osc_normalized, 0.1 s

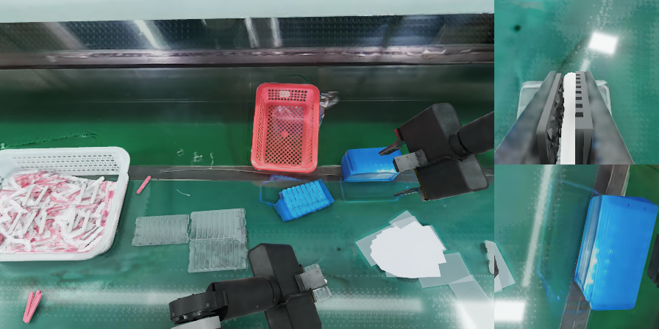R 524 -358 126, 21 27 -94, 93 22 28, 80. L 325 -195 45, 22 -67 -71, -95 -31 0, 6. Camera 229 -85 619, 53 4 -84, 2 -100 -4

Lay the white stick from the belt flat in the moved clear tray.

[0.000, 0.000, 0.000, 0.000, 0.000, 0.000, -1.00, 0.011, -0.004, -0.006, 0.000, 0.000, 0.000, 1.00]
